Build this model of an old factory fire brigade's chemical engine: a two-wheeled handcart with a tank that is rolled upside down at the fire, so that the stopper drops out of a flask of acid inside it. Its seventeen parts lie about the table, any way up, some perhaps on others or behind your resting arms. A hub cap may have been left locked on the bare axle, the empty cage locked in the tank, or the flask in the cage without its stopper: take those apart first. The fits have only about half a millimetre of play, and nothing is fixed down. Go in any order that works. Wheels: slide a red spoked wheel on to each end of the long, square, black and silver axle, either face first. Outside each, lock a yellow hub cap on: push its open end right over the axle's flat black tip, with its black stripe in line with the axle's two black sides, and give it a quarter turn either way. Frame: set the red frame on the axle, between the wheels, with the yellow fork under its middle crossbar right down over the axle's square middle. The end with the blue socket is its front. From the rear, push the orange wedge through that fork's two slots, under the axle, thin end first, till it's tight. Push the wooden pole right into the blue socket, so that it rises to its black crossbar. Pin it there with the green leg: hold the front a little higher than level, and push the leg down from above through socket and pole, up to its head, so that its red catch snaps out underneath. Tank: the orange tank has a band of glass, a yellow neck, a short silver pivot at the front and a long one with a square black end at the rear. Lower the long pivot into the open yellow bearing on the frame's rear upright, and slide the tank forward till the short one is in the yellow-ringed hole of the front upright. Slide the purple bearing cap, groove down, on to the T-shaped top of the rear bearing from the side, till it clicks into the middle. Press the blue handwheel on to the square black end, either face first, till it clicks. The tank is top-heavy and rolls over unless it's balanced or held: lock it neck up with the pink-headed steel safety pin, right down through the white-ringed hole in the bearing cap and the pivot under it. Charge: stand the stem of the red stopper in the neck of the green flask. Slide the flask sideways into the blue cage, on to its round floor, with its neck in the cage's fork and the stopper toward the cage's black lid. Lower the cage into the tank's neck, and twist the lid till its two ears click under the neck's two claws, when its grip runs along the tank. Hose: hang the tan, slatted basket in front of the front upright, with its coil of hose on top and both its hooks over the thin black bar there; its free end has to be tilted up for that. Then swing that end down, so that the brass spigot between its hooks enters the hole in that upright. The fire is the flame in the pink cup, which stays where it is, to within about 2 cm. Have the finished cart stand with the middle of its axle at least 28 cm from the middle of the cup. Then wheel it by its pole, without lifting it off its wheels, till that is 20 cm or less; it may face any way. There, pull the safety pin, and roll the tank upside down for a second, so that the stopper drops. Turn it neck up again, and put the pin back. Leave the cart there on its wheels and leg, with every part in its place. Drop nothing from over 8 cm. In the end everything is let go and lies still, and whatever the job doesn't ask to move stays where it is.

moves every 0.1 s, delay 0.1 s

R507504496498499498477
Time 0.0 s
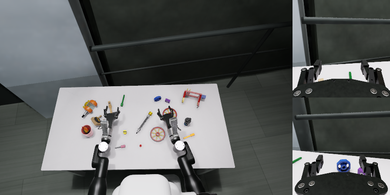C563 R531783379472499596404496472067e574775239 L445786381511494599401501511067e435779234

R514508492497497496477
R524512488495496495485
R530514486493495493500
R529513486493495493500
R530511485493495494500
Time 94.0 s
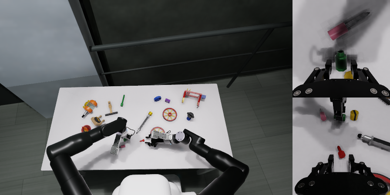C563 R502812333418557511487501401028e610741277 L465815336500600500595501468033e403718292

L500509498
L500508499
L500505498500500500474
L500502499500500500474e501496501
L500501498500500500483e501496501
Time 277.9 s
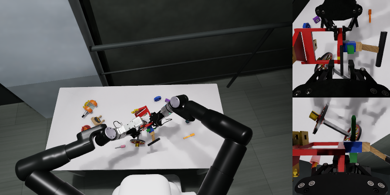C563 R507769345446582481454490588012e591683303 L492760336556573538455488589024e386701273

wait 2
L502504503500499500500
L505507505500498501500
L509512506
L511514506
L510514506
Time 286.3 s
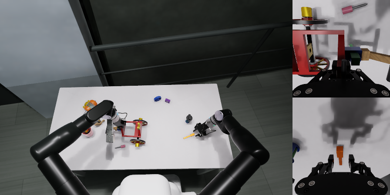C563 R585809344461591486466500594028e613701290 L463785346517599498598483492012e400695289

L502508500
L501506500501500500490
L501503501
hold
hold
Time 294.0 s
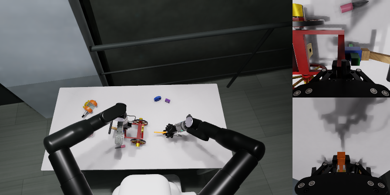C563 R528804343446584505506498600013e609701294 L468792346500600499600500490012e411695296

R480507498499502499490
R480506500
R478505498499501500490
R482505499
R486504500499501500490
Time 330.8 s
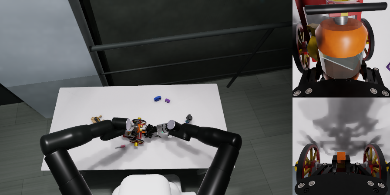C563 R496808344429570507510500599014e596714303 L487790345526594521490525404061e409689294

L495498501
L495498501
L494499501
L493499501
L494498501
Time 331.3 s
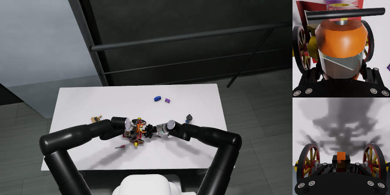C563 R496808344429570507510500599014e596714303 L485790345526594521490524404061e409689294

L498498501
hold
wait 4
L500501501500499501490
L500504500
R500500500500500500514 L500504500
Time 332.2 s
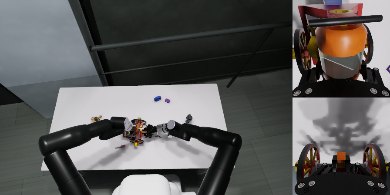C563 R496808344429570507510500599014e596714303 L485790346525595521490524403061e409689294

R500500500500500500509 L500503500
R500500500500500500507 L500503500
L500503499
L500503499
L500503499
L500503499
L499502498
L499502498
L499502499
L499502499
L499502498
L499502498
L499502499
R503496499 L499502499
R507492499 L499502499
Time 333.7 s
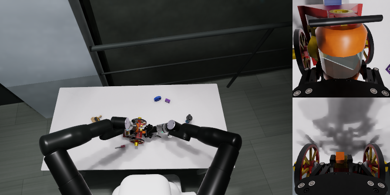C563 R496807344429570507510500599022e597713302 L485790346525594522490525404061e409689294

R514486501500502499500 L499502499
R519483503500504499500 L499502499
R518487510501510500528 L499502499
R516494515501515501528 L499502499
R512497516500517501518 L499502498
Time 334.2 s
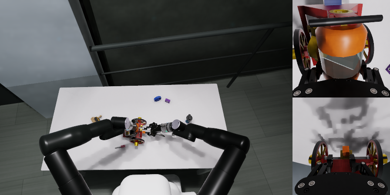C563 R504802348431571517523499597047e603710299 L485790346525594522490525404061e409689294

R512500517499518500500 L499502498
R511500516499518500500 L499502499
R512500516500518500500 L499502499
R511500516500518500500 L499502499
R511500517500518500500 L499502499
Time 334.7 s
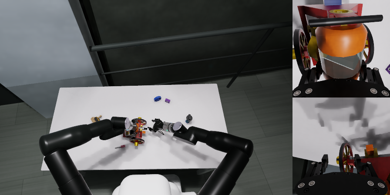C563 R510802359441571539555499584049e606712296 L485790346525594522490525404061e409689294

R511500517500517501500 L499502499
R512501517500518501500 L499502498
R512501517499518500500 L499502498
R509500516499518500500 L499502499
R508499517500518500500e495514502 L499502499
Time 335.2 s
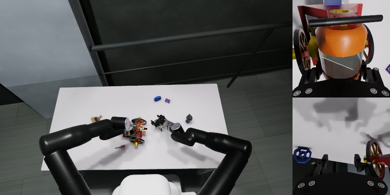C563 R517801369458571557580499560049e605715296 L485790346525594522490525404061e409689294

R509500517500517501500e494515502 L499502499
R510502516500518501500 L499502499
R511502518500519500500 L499502499
R509501517500518501500 L499502498
R509500518500517501500 L499502498
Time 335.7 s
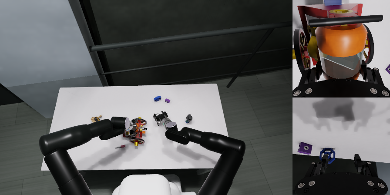C563 R523801378479570568595499530049e601721298 L485790346525594522490525404061e409689294

R510501518500518500500 L499502499
R510500519500518500500 L499502499
R509500518500518501500 L499502499
R510500519500519500500 L499502499
R509501519500518500500 L499502499
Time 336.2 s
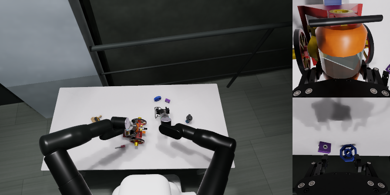C563 R530801388503570571600499497049e592725302 L485790346525594522490525404061e409689294

R508500519500518501500 L499502498
R510500518500519501500 L499502498
R509500518500517500500 L499502499
R505501511500510500500 L499502499
R504503508500507500500 L499502499
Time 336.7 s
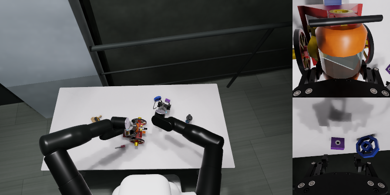C563 R535801397523570568595499469049e581729306 L485790346525594522490525404061e409689294

R505506508500507500500 L499502499
R504507508500507500500 L499502498
R503506506500506500500 L499502498
R501504503500503501500 L499502499
R500505502 L499502499
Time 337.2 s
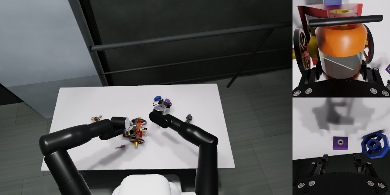C563 R537803400529570565591499460049e575730308 L485790346525594522490525404061e409689294

R501506502 L499502499
R501507502500501500500 L499502499
R501508502e493498503 L499502498
R500506501e494496503 L499502498
R500500502 L499502499
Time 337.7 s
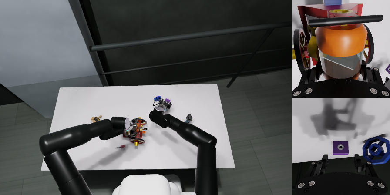C563 R538807401530570565591499459049e573731308 L485790346525594522490525404061e409689294

R499498502 L499502499
L499502498
L499502499
L499502499
L499502498
L499502498
L499502499
R501505502 L499502499
R502509503499500501500 L499502498
R502509501 L499502499
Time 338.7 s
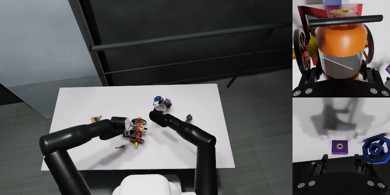C563 R538807403529570565591500459049e572730308 L485790346525594522490525404061e409689294

R503508502 L499502499
R502507503 L499502498
R503507503 L499502498
R502507503 L499502499
R502507503 L499502499
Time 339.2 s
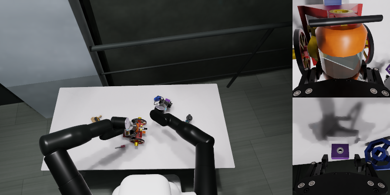C563 R539810405529570565591501459049e570731308 L485790346525594522490525404061e409689294

R502507503 L499502498
R502506502 L499502499
R502504500 L499502499
R501503499 L499502499
R501502499 L499502499
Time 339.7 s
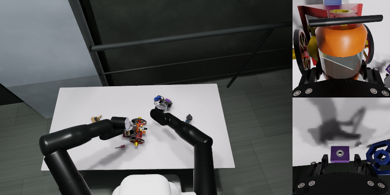C563 R540812406529571565591501459049e569732308 L485790346525594522490525404061e409689294

R501502499 L499502499
R500502499 L499502499
R500502499 L499502499
L499502499
L499502499
L499502499
L499502499
R501500500 L499502499
R501501500 L499502499
R501501500500500500471 L499502499
R501501500500500500471 L499502499
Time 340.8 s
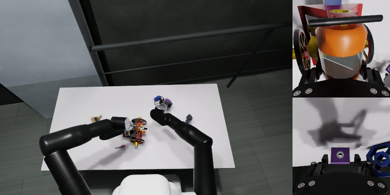C563 R540812406529571564591500459040e569732308 L485790346525594522490525404061e409689294

R501500500500500500481 L499502499
R501500500500500500486 L499502499
R501500500500500500486 L499502499
R501500500500500500486 L499502499
L499502499
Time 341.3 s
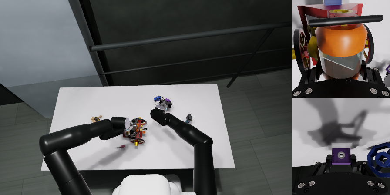C563 R540812406529571564591500459035e569732308 L485790346525594522490525404061e409689294

L499502499
L499502499
L499502499
L499502499
L499502499
L499502499
L499502499
R499493499 L499502499
R498487497 L499502499
R496477496 L499502499
R495471494500501502490 L499502499
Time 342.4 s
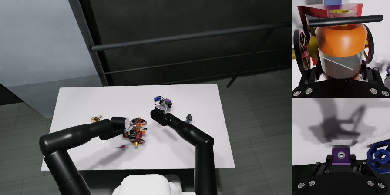C563 R540809404529571564591499459035e571731308 L485790346525594522490525404061e409689294

R491474492498503507490 L499502499
R489481491495505511490 L499502499
R487487490494507514490 L499502499
R486489490494508516490 L499502499
R485490488493508517490 L499502499
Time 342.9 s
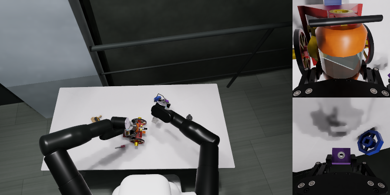C563 R534800398520581555586512450035e577727308 L485790346525594522490525404061e409689294

R486491488493509517490 L499502499
R486492488493509516490e508494500 L499502499
R486493487493509516490e508493500 L499502499
R487490489494509515490 L499502499
R486490489493509516490 L499502499
